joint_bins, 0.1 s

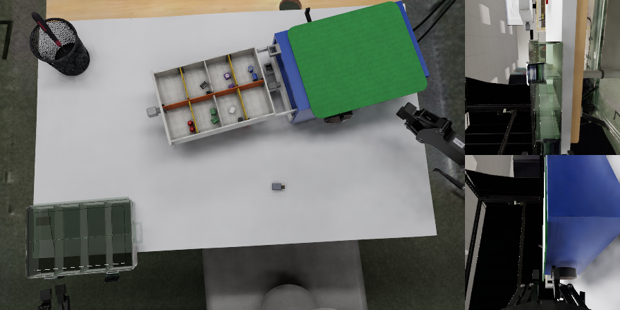R joints -13 47 -23 -83 112 26 39, 388 -188 100, 68 73 -1, 0 -1 -100, 19. L joints 47 21 -15 -54 72 -22 76, 96 487 25, 99 12 0, 0 0 -100, 53. Camera 204 146 816, 17 -1 -98, -6 -100 0

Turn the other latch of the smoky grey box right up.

128 128 128 128 128 128 128 74 128 128 127 125 127 128 125 197
